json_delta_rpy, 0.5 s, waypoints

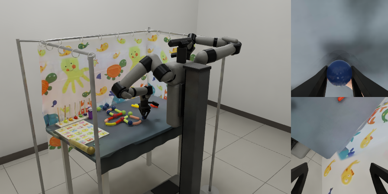R 198 -251 360, 29 1 -96, 62 -76 18, 89. L 270 60 34, 1 -1 -100, -94 33 -1, 34. Camera -1063 1170 821, 72 -60 -34, -64 -77 0

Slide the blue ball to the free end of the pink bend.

{"left": {"position": {"x": 7.8, "y": 6.0, "z": -6.1}, "rotation": {"roll": 0.3, "pitch": 0.5, "yaw": 0.4}, "grip": 0.29}}
